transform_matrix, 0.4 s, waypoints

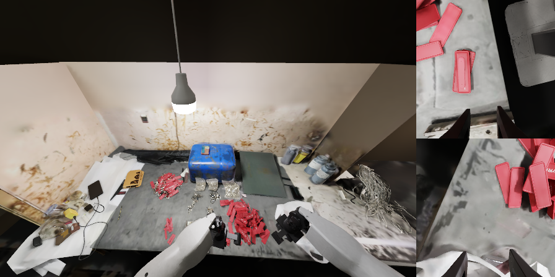R 366 -344 161, 0 0 -100, 90 44 0, 36. L 343 -18 131, -7 -24 -97, -96 27 0, 23. Base. Camera 153 61 940, 81 0 -58, 0 -100 0
right matrix: -0.443 0.897 -0.004 0.366 0.897 0.443 0.002 -0.344 0.003 -0.003 -1.000 0.161; gripper: 0.036
left matrix: -0.264 -0.962 -0.065 0.343 -0.932 0.272 -0.240 -0.018 0.249 -0.003 -0.969 0.131; gripper: 0.023
base: 0.000 0.000 0.000

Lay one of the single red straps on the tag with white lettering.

right matrix: -0.443 0.897 -0.003 0.366 0.897 0.443 0.002 -0.344 0.003 -0.002 -1.000 0.161
left matrix: -0.264 -0.961 -0.081 0.334 -0.929 0.276 -0.246 -0.013 0.259 0.010 -0.966 0.130; gripper: 0.024
